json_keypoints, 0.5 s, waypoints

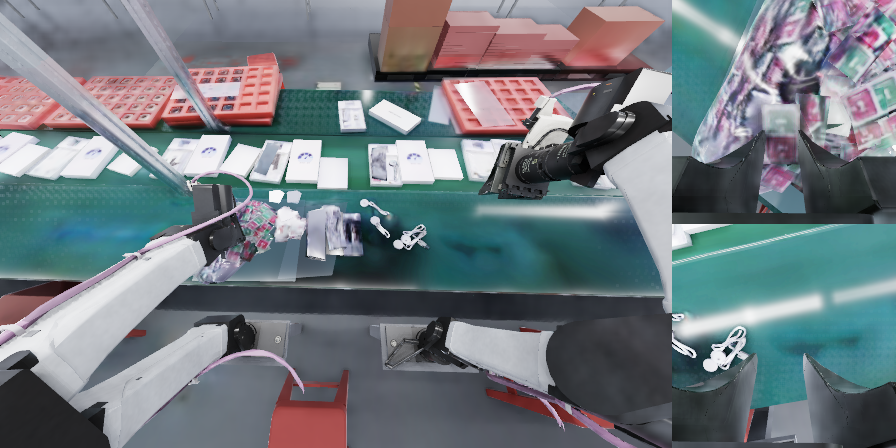R 333 -368 204, 53 -11 -84, -21 -98 0, 42. L 254 323 64, 45 52 -73, 52 -82 -26, 30. Camera 53 -1 571, 45 1 -90, 3 -100 0
{"right": {"points": [268.9, -354.4, 304.3, 339.2, -337.5, 203.6, 326.1, -398.5, 203.5]}, "left": {"points": [200.3, 260.8, 151.8, 267.2, 302.4, 57.9, 241.4, 343.1, 70.7]}}

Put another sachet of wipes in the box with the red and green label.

{"right": {"points": [269.0, -354.2, 304.5, 339.2, -337.6, 203.8, 326.1, -398.4, 203.8]}, "left": {"points": [220.2, 216.0, 191.6, 299.4, 254.0, 106.7, 276.7, 293.2, 115.6]}}
